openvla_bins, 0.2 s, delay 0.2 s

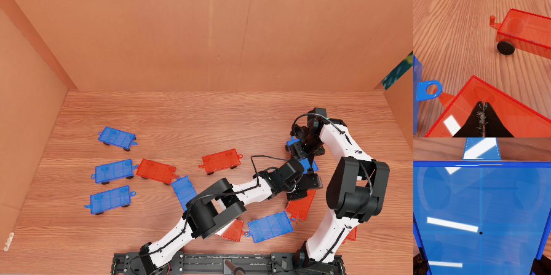R 387 76 904, 4 46 89, 97 -23 8, 70. L 383 193 833, 85 24 46, 1 87 -48, 0. Camera 890, -2 -48 -88

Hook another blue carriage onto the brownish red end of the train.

129 127 131 128 129 129 153 128 128 128 127 128 128 0
